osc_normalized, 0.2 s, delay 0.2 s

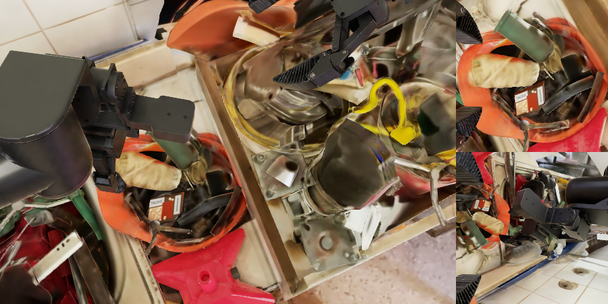R 468 -88 319, -1 82 -57, 100 3 2, 105. L 446 128 113, 0 0 -100, -93 37 0, 81. Camera 156 22 792, 36 -8 -93, -22 -97 0

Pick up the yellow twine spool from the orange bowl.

[0.000, 0.000, 0.000, 0.000, 0.000, 0.000, -1.00, 0.009, -0.002, -0.132, -0.001, -0.013, -0.108, -0.54]
